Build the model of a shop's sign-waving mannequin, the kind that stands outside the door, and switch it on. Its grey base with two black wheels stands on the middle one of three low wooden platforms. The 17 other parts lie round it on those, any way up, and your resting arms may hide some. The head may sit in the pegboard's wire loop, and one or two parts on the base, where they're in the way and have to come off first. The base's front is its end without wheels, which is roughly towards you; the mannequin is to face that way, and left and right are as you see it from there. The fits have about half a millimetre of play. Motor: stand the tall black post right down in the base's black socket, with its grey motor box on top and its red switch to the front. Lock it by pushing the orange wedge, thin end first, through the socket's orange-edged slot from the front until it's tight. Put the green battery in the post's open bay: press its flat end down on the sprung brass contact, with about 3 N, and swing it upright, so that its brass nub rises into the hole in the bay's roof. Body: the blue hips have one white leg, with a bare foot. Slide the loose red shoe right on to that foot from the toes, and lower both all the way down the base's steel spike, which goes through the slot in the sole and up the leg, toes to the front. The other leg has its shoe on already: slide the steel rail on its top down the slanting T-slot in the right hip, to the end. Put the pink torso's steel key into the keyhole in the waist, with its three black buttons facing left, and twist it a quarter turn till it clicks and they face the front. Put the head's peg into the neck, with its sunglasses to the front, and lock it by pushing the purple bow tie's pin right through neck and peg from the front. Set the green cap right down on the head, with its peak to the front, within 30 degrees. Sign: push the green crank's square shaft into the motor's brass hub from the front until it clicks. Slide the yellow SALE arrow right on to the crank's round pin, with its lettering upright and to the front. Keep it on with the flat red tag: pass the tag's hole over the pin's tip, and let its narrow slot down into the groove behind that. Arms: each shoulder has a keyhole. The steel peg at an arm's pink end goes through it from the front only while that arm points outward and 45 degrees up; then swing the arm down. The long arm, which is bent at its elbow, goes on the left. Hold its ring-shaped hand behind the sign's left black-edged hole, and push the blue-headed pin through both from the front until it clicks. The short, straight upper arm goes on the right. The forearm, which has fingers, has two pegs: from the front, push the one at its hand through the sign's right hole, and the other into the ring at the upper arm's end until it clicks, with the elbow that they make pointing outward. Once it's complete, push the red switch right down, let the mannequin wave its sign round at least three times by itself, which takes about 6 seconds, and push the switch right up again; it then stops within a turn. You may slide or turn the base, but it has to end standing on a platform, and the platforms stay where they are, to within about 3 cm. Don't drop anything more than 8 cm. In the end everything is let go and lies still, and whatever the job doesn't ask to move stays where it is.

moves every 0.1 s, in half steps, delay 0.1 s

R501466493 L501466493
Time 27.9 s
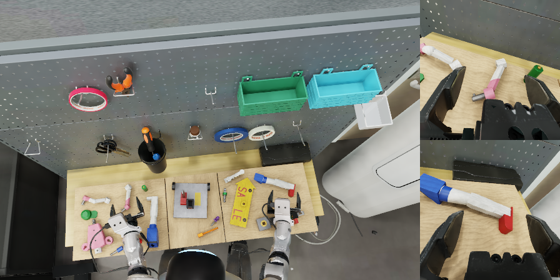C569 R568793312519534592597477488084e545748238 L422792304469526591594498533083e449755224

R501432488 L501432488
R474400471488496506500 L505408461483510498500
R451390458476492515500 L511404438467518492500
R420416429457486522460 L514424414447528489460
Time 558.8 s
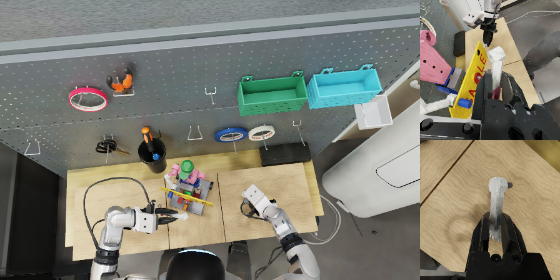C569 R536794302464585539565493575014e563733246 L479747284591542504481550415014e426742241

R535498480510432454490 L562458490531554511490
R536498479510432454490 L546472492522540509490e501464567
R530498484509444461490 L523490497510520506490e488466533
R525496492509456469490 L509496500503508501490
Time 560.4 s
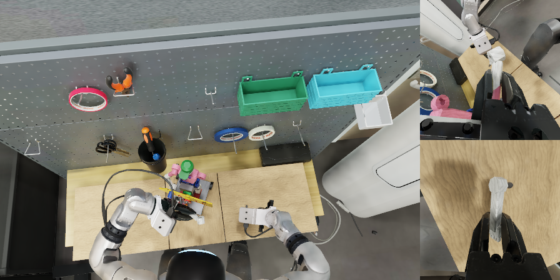C569 R540795294475593526512477596014e567727247 L488741282586549486455560434014e425736255

R515490519505506497490
R515490519505506497490
R514490518508504498490
R512490519508504498490
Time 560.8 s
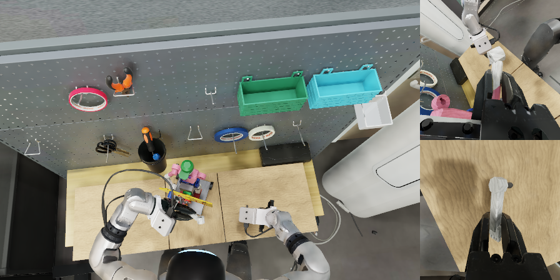C569 R541795294476594525513477596014e567727247 L488741282586549486455560434014e425736255

R510490520508504498490
R515490519506504499490
R513490520506504499490
R512490519506504499490
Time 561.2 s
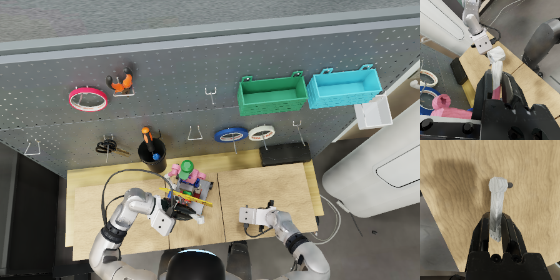C569 R541795294475593526512477596014e567727247 L488741282586549486455560434014e425736255

R512490519505504497490
R512490519506504499490
R512498519506504499490
R511506521508504498490
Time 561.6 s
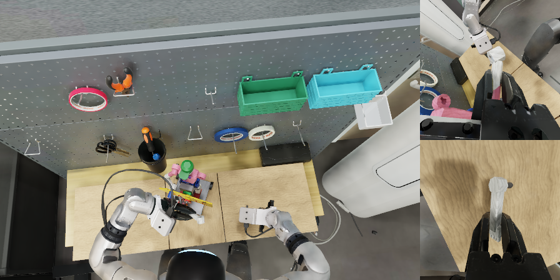C569 R541796294475593525512477597014e566727247 L488741282586549486455560434014e425736255

R515510519507504496490
R516504519507504496490
R515504517505504497490
R514506518506504499490
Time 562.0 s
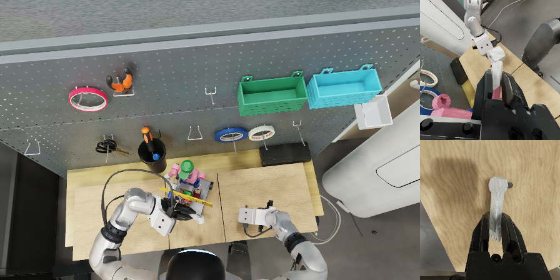C569 R541798294475593526512477596014e565729248 L488741282586549486455560434014e425736255

R513510516505504497490
R515508517507504496490
R515502515505504497490
R515496517506504499490
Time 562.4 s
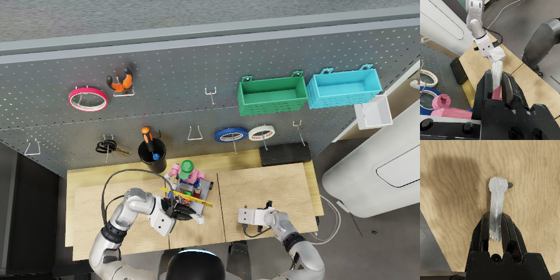C569 R540801294475593526512477596014e564730248 L488741282586549486455560434014e425736255

R515494515505504497490
R513494516505504497490
R515494515505504497490
R513494516506504499490
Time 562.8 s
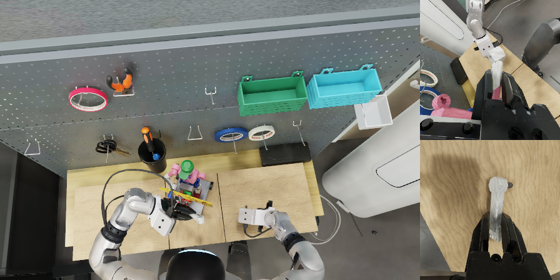C569 R541801294475593526512477596014e564730248 L488741282586549486455560434014e425736255

R513492516506504499490
R515492515505504497490
R513492516505504497490
R513492516505504497490
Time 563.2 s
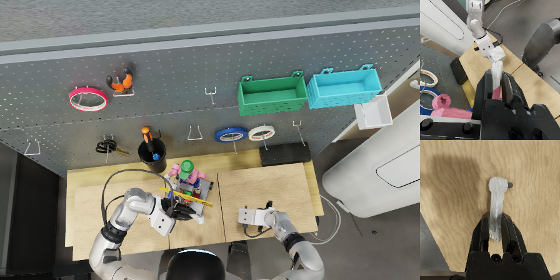C569 R540801294475593526512477596014e564730248 L488741282586549486455560434014e425736255

R515492517505506497490
R514492518506504499490
R513492516506504499490
R513492516506504499490
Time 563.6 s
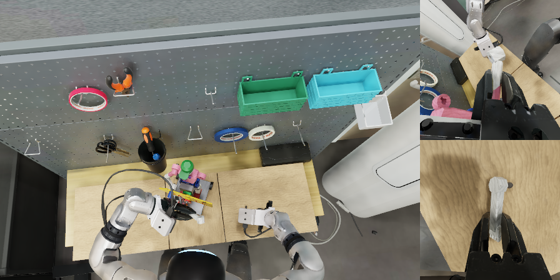C569 R541801294475593526512477596014e564730248 L488741282586549486455560434014e425736255

R513492516505504497490
R513492516505504497490
R514494518505506497490
R514496518506504499490
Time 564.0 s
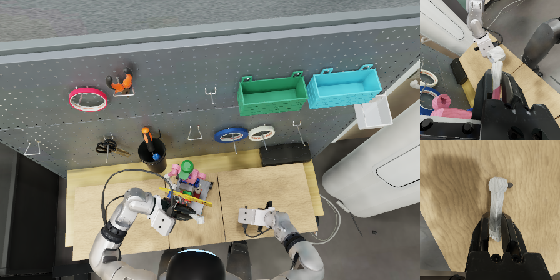C569 R541801294475593526512477596014e564730248 L488741282586549486455560434014e425736255

R514496518506504499490
R514494518506504499490
R513494516505504497490
R513492516505504497490
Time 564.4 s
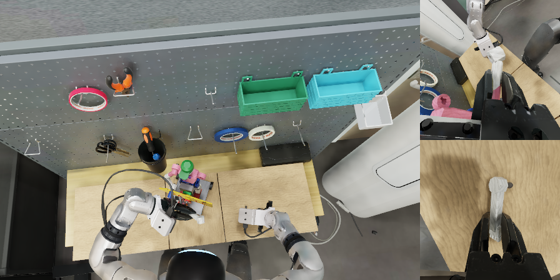C569 R541801294475593526512477597014e564730248 L488741282586549486455560434014e425736255

R513492516505504497490
R513492516505504497490
R514492518505504497490
R514492518505504497490
R513492516506504499490
R513492516506504499490
R514492518506504499490
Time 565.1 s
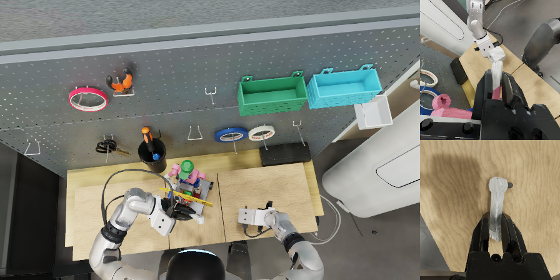C569 R540801294475593526512477597014e564730248 L488741282586549486455560434014e425736255

R515492517505506497490
R515492517505506497490
R514492518505504497490
R513492516505504497490
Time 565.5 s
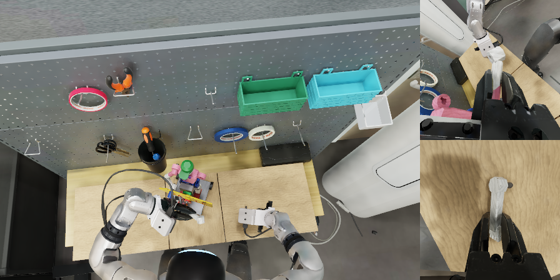C569 R541801294475593526512477597014e564730248 L488741282586549486455560434014e425736255

R513492516505504497490
R514492518505504497514
R513492516506504499508
R514492518506504499506
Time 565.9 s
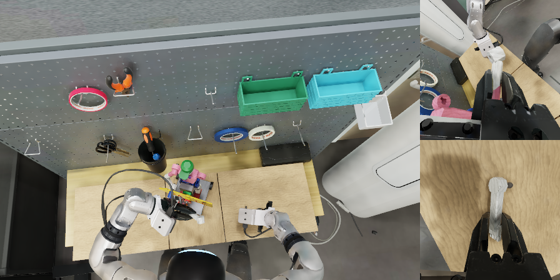C569 R541801294475593525512477597023e564730248 L488741282586549486455560434014e425736255

R514492518506504499500
R515492517505506497500
R513492516505504497500
R515480512505504497500
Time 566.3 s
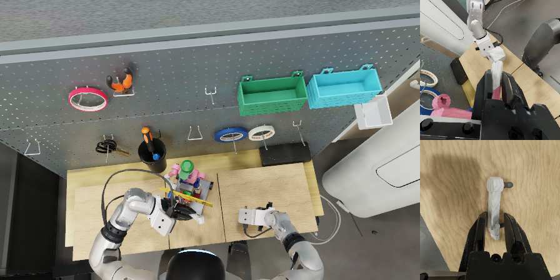C569 R541801294475593525512477597022e564730248 L488741282586549486455560434014e425736255

R519470510505504497500
R523448501506504499504
R525430496506506499500
R519444502505506502500
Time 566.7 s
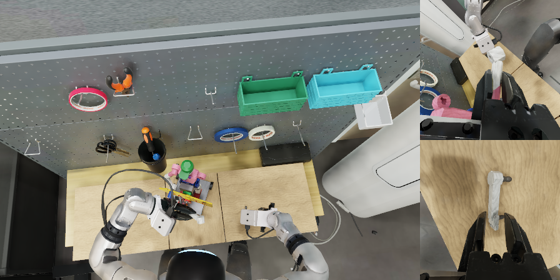C569 R544795292477594526511476596026e567727246 L488741282586549486455560434014e425736255

R506466511505506502500
R504486516505506502500
R509490518506506499500
R514490518506506499500
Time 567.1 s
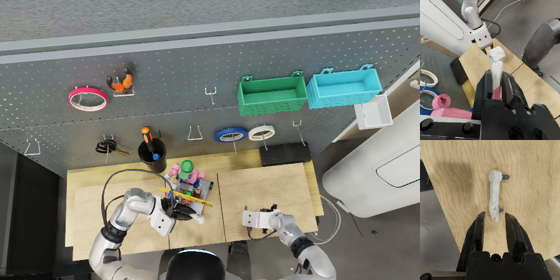C569 R543792291476593526512477597026e569724245 L488741282586549486455560434014e425736255

R514490518506506499500
R514490518506504499500
R514490518506506499500
R514490518506506499500
R514490518506506499500
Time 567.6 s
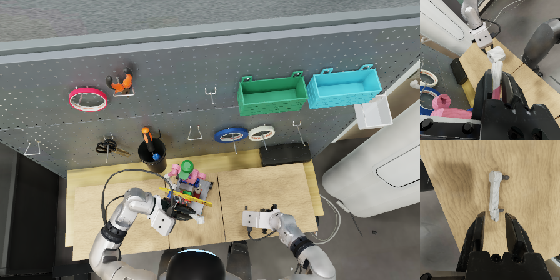C569 R543792291475593526511477597026e570723244 L488741282586549486455560434014e425736255

R514490518506506499500
R514490518506506499500
R514490518506506499500
R493474504513488503500
R471458492517472507500 L501500502499500503490
R445428486530448509500
R434406489540436513500 Le483474502
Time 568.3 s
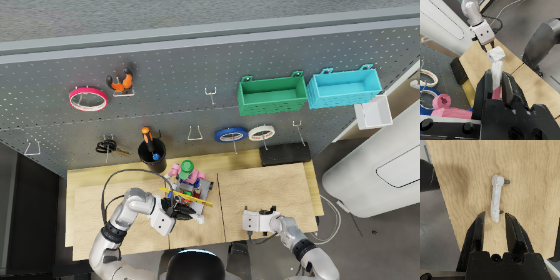C569 R539787288468591528499470596026e571719242 L488740283586549487455560434014e424735255

R430392491549430515505 Le479472499
R423390490549428517505
R422388489549426517500 L507500496
R426390487549426515500 L502500499
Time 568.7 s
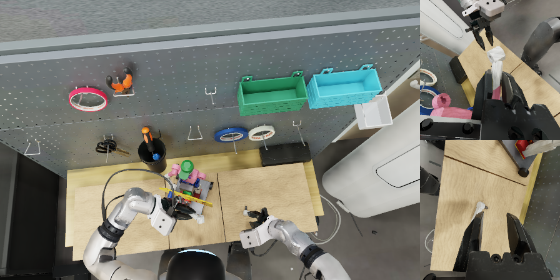C569 R527770285447579533467446577030e574711239 L488741282586550486455560434014e422732255

R428388488549428515500 Le491486500
R429390485547428516500 Le489482501
R431392484549428515500
R433396483549430515500
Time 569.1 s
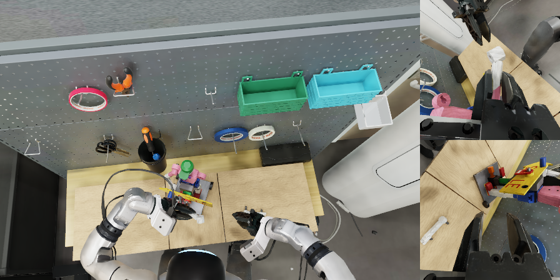C569 R515751282427564525447425539030e574707240 L488741282585550486454560434014e421731255

R436420486554436513500
R439442491560442512500
R442462496566446511500
R441466499570448509500
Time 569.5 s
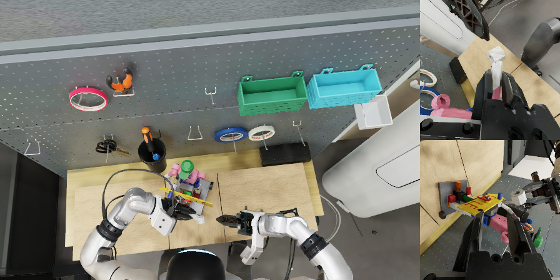C569 R503740278415550512449415492030e572710245 L488741282586550486455560434014e421730255

R453474504560458507500 Le494488501
R465478507547470505500 Le493488499
R485486510529484503500
R497490511514496502500
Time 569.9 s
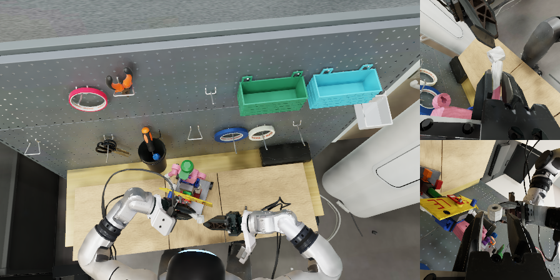C569 R496738277411545505457420458030e570714250 L488741282586550486455560434014e421729256

R502492512507500501500
R502492512
R502492512
R501492511
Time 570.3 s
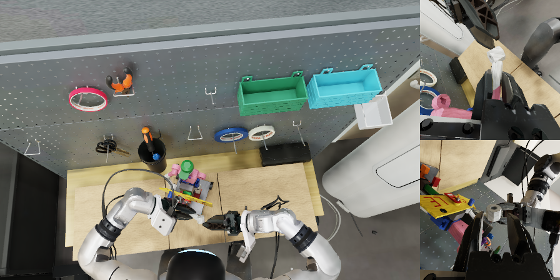C569 R496738277411545505458420457030e570715251 L488741282586550486455560434014e421729256

R501492511
R501492511
R501492511
R501492511
R503494510
R502496508
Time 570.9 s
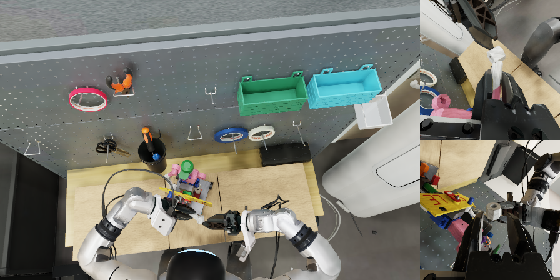C569 R496737278411544506458421456030e570715251 L488741282586550486455560434014e421729256

R500496504
hold
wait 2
R488506502
R479510504
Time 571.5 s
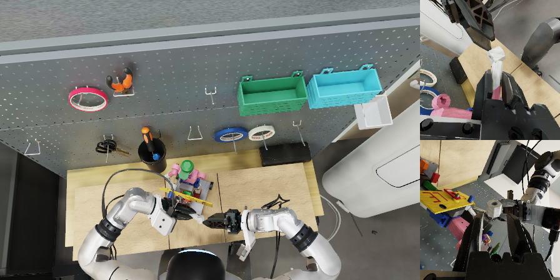C569 R495737278410544507458421456030e569715251 L488741282586550486455560434014e421729256

R475512504
R482514505498502496500
R484514504
R486512503
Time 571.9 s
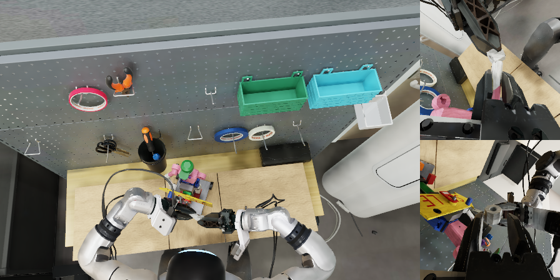C569 R491739279411544507458421456030e567718253 L488741282586550486455560434014e421729256

R489508501
R490508503
R488510504
R488510504
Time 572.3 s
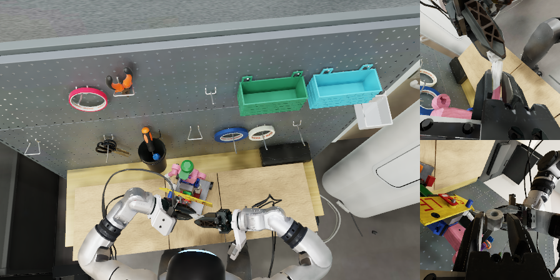C569 R489740279410544506458420457030e566719255 L488741282586550486455560434014e421729256

R493508504
R498504501
hold
hold
